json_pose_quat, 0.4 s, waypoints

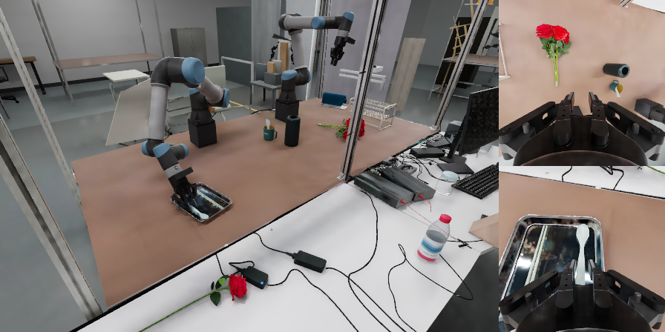R 631 -785 31, 57 14 -81, 25 -97 1, 24. L 368 456 499, 1 -28 -96, 3 -96 28, 28. Camera 1535 -1110 777, -70 51 -51, 59 81 -1
{"right": {"position": [0.631, -0.785, 0.031], "rotation": [0.035, -0.944, -0.121, -0.305], "gripper": 0.024}, "left": {"position": [0.368, 0.456, 0.499], "rotation": [0.140, 0.990, 0.017, 0.002], "gripper": 0.028}}

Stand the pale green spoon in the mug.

{"right": {"position": [0.631, -0.783, 0.026], "rotation": [0.037, -0.944, -0.121, -0.304]}, "left": {"rotation": [0.140, 0.990, 0.017, 0.003]}}
